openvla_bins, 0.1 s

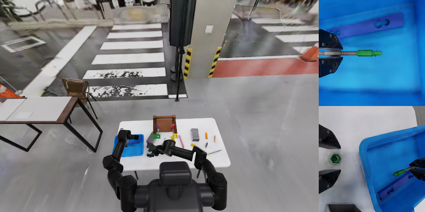R -108 484 1322, -57 41 72, 25 -75 62, 39. L -350 422 1387, -12 69 72, -3 72 -69, 13. Camera 1376, -3 -65 -76

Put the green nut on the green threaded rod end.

128 128 128 128 128 128 97 128 128 128 128 128 128 0
